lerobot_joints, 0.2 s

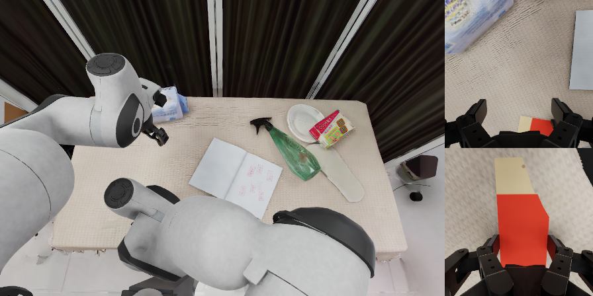R joints 48 35 12 -115 -13 149 147, 298 271 15, 0 0 -100, -84 55 0, 63. L joints 12 1 -9 -135 4 136 -22, 506 286 187, 1 4 -100, -38 -92 -5, 85. Camera 199 33 862, 39 3 -92, 7 -100 0
{"right_j1.pos": 47.8, "right_j2.pos": 34.8, "right_j3.pos": 12.0, "right_j4.pos": -115.4, "right_j5.pos": -13.3, "right_j6.pos": 149.0, "right_j7.pos": 147.3, "right_grip.pos": 74, "left_j1.pos": 12.1, "left_j2.pos": 0.6, "left_j3.pos": -8.8, "left_j4.pos": -134.6, "left_j5.pos": 3.9, "left_j6.pos": 136.1, "left_j7.pos": -22.0, "left_grip.pos": 100}

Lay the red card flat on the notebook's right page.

{"right_j1.pos": 46.1, "right_j2.pos": 30.0, "right_j3.pos": 13.5, "right_j4.pos": -117.9, "right_j5.pos": -12.5, "right_j6.pos": 146.5, "right_j7.pos": 142.8, "right_grip.pos": 27, "left_j1.pos": 12.1, "left_j2.pos": 0.6, "left_j3.pos": -8.8, "left_j4.pos": -134.6, "left_j5.pos": 3.9, "left_j6.pos": 136.1, "left_j7.pos": -22.0, "left_grip.pos": 100}
